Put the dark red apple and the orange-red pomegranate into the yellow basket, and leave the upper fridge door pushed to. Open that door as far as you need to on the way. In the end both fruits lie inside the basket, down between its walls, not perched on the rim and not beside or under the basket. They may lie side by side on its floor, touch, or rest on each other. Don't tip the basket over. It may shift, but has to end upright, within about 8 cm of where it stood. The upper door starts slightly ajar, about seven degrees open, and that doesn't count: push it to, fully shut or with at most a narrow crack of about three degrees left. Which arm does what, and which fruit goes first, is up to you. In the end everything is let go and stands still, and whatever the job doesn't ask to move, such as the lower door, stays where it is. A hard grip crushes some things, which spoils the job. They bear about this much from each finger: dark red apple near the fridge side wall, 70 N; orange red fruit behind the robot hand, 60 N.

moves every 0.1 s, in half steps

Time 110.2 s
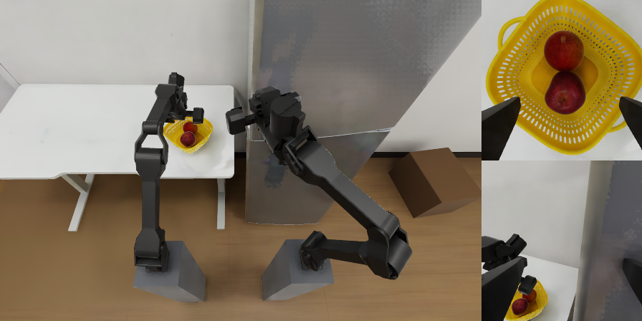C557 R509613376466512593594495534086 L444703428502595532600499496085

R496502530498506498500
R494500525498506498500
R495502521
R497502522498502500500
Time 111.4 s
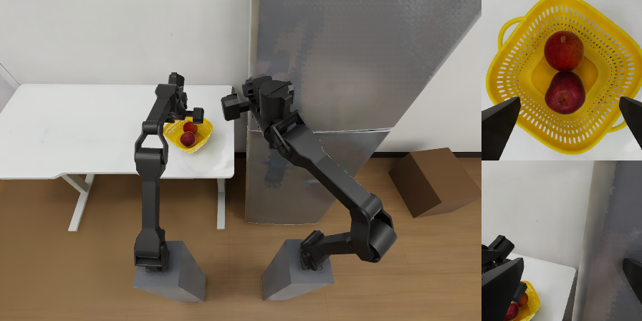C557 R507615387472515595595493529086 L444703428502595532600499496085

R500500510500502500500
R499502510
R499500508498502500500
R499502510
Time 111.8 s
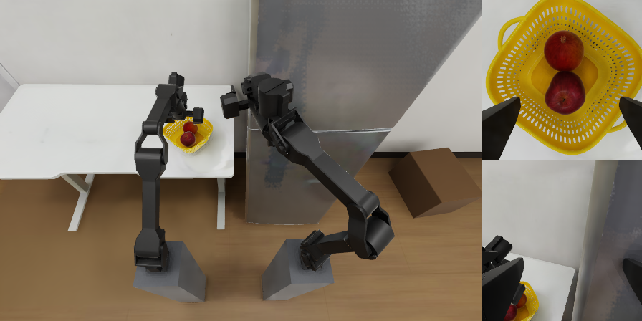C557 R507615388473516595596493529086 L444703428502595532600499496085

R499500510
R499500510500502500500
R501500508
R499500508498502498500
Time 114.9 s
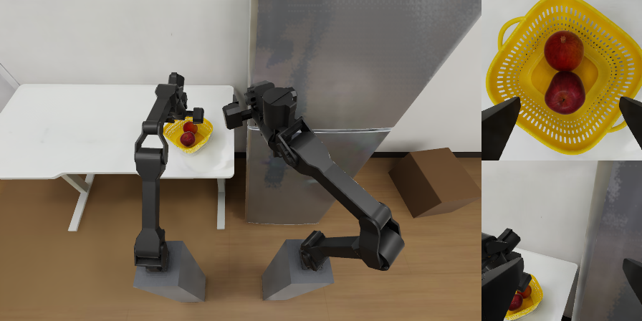C557 R508615380470517594594492532086 L444703428502595532600499496085

done
